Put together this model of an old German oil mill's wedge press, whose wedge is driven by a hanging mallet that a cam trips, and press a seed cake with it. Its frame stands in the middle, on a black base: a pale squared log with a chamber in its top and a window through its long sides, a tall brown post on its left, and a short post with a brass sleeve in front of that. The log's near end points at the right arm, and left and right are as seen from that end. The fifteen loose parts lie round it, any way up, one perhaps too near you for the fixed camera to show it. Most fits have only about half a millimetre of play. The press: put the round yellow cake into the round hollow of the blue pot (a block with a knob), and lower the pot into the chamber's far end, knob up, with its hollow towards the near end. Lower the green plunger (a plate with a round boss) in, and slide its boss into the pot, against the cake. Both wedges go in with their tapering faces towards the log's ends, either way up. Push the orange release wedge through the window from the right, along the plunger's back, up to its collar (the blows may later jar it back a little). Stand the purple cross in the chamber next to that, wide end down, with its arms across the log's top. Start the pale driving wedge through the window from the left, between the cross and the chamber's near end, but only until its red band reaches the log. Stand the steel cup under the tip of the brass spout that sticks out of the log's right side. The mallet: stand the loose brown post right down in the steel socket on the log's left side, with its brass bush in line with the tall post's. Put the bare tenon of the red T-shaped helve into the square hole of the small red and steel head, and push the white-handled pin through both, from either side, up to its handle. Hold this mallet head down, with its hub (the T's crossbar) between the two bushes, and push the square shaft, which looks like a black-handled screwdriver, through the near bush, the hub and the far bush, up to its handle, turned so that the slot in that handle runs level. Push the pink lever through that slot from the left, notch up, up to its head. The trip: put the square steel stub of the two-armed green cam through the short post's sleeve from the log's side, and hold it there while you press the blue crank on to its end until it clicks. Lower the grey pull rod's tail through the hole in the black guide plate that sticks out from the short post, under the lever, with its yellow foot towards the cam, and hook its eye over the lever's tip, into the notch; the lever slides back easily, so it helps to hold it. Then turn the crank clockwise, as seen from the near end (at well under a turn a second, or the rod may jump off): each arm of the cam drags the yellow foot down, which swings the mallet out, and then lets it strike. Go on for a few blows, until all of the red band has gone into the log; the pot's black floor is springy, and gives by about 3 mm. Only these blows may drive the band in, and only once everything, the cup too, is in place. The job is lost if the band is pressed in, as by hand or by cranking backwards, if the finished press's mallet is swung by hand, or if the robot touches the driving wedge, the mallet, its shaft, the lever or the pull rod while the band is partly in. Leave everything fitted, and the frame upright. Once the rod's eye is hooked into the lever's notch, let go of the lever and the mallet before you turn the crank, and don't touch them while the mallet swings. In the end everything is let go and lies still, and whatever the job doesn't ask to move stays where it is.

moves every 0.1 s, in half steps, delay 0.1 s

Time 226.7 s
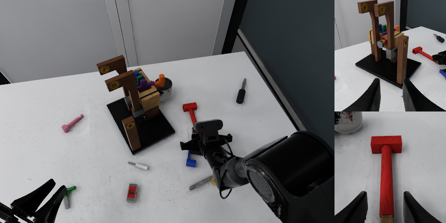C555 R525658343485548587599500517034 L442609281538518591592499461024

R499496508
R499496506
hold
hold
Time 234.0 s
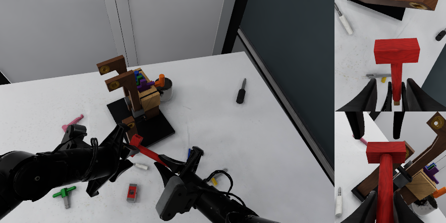C555 R491625302433521571543433561015 L478616299549576542545436563031

L516496511499498496500
L518494513
L516492511499498494500
L510490510
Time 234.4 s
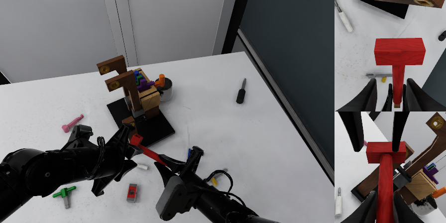C555 R491624302433521571543433561015 L480618300549577541544438565031

L507486507
L505484507
L503484509
L503484509
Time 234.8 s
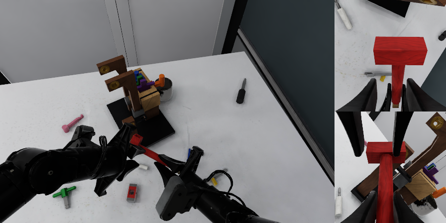C555 R491624302433521571543433561015 L481618300550577540542438566031

L501488506
L499492504
L500496502
hold
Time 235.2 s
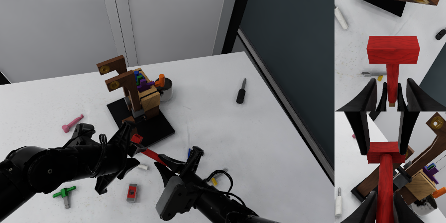C555 R491624302433521571543433561016 L481617300551576541542437565031

hold
L503506507
L508514512504500503500
L512520514
L514524513
